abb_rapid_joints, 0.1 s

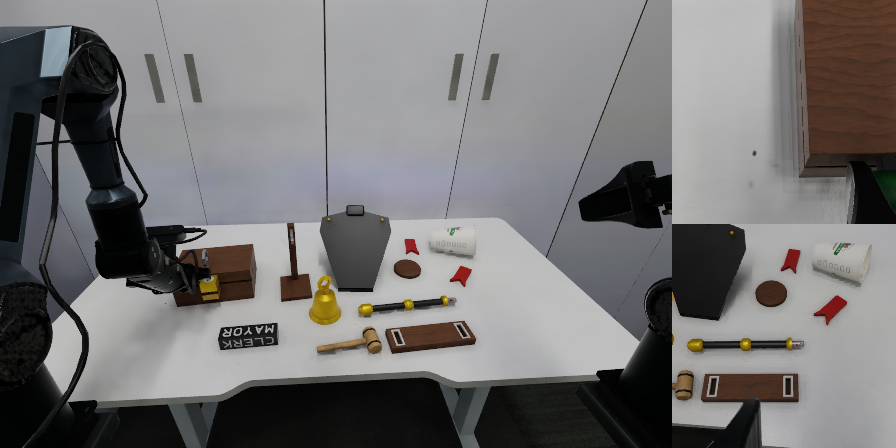R joints 3 -2 -26 2 69 -1, 97 -292 368, 78 9 -62, 11 -99 0, 100. L joints 0 130 -32 -5 -47 0, 361 325 76, 65 7 -76, 11 -99 0, 24. Camera -175 34 505, 87 -5 -48, -6 -100 0
T_ROB_R: MoveAbsJ [3.5,-1.6,-26.2,1.7,68.7,-1.5], vmax, fine, tool0;
T_ROB_R: g_MoveTo 99.8;
T_ROB_L: MoveAbsJ [0.4,129.5,-31.9,-5.3,-46.6,-0.3], vmax, fine, tool0;
T_ROB_L: g_MoveTo 24.0;

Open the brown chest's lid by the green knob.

T_ROB_L: MoveAbsJ [0.0,122.3,-29.2,-5.8,-47.8,0.1], vmax, fine, tool0;
T_ROB_L: g_MoveTo 0.0;
